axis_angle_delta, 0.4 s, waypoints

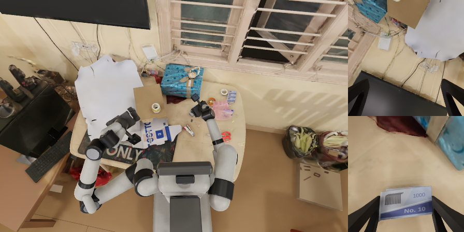R 538 -103 69, 48 40 -78, 63 -77 0, 61. L 280 254 468, 77 2 -63, -35 85 -40, 89. Camera -153 21 1267, 47 2 -88, -1 -100 -2

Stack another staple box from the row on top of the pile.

right position: -0.2 0.4 -1.7; rotation: 0.02 0.79 0.61 0.1; gripper: 5.1
